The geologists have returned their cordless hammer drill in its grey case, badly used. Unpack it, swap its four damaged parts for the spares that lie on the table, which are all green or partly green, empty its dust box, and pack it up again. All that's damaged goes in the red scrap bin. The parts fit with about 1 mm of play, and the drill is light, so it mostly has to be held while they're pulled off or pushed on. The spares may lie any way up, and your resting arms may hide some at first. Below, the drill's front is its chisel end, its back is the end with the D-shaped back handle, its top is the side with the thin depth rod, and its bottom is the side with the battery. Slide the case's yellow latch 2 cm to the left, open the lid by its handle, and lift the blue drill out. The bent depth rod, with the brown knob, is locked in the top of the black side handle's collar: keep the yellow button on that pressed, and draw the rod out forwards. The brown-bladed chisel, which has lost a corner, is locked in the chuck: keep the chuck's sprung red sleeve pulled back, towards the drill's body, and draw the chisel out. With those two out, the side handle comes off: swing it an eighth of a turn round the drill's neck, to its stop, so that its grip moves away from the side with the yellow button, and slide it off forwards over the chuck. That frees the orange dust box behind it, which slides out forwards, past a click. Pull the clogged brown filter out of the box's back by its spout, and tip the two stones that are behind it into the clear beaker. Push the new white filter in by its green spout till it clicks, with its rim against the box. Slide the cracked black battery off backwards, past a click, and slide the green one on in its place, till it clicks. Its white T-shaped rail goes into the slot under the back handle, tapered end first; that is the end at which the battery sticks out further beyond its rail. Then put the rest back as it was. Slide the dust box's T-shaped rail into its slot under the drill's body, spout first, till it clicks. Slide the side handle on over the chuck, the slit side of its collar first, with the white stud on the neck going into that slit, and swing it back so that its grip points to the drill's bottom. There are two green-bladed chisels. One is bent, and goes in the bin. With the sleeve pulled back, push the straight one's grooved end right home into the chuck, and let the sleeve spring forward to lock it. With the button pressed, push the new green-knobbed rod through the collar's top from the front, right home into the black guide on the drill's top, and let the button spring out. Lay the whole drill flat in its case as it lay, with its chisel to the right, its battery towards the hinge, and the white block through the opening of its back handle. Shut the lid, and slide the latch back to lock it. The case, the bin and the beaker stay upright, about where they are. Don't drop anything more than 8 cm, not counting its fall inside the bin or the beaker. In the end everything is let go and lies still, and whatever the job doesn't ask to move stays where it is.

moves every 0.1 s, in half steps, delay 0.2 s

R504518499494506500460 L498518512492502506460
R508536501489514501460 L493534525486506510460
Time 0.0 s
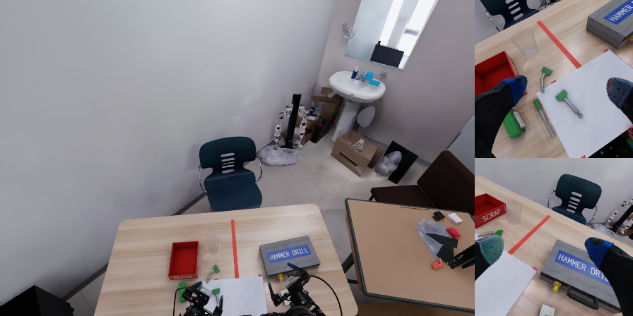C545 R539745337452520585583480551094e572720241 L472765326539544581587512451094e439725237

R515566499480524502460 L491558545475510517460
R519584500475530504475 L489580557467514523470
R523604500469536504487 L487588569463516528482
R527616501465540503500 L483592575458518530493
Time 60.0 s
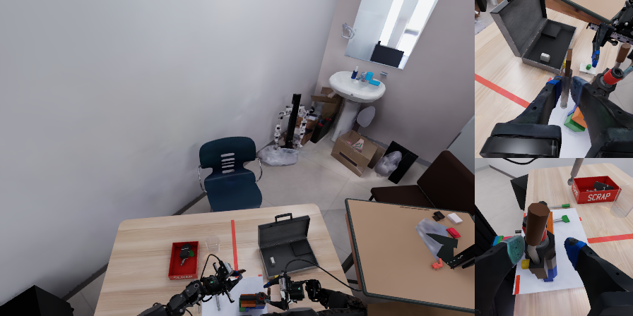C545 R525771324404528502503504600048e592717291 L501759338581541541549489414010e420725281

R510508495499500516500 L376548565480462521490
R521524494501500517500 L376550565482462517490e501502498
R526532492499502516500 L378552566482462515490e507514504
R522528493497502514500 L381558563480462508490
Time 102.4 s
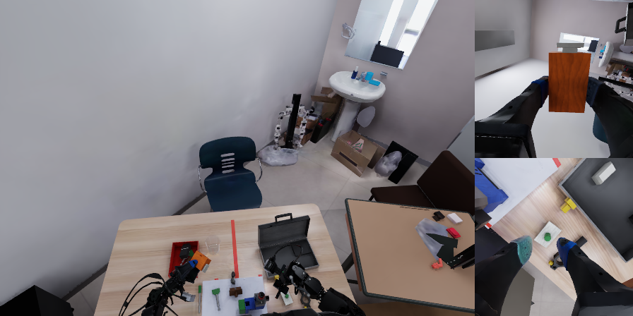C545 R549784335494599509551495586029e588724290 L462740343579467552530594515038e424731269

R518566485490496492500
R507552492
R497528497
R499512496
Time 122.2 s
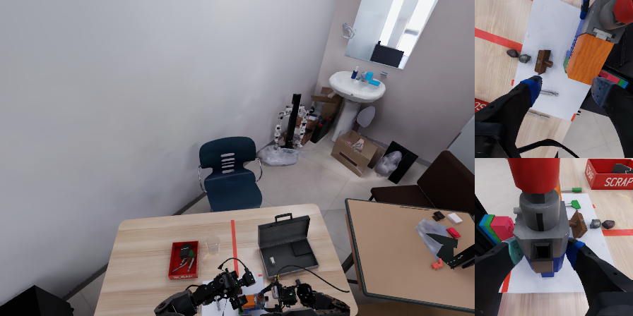C545 R520789321405532495495500600044e583730293 L501774326530595513543499410055e438737298

L481522563495430502500
L479544562490428503500
L479558562489428502500e539512515
L477580560484428503500e550516513
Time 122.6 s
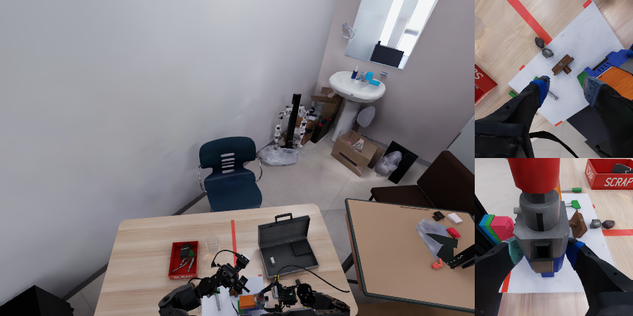C545 R520789321405532495495500600044e583730293 L497777341516596525585500447040e443737303

L476592564482428504500
L483592549486446504500
L486590529489466502500
L494572511493484502500
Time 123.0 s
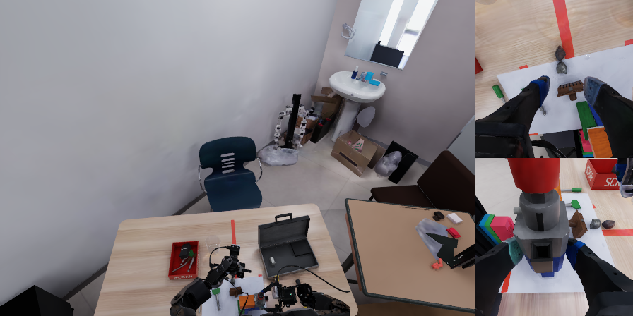C545 R520789321405532495495500600044e583730293 L493793354503598521599499489040e452740304

L499552504496494501500
L504526499
L503508499e511508491
L504500501e507506492
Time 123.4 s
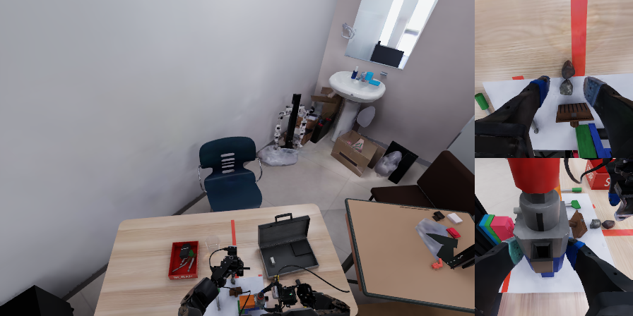C545 R520789321405532495495500600044e583730293 L491804355500598518600500496040e459742304

L507500498
L505500498
L505500498
hold
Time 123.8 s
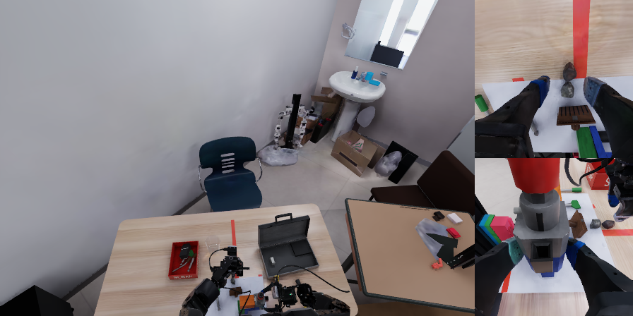C545 R520789321405532495495500600044e583730293 L491804355501598519600500496040e460742304

hold
hold
hold
hold
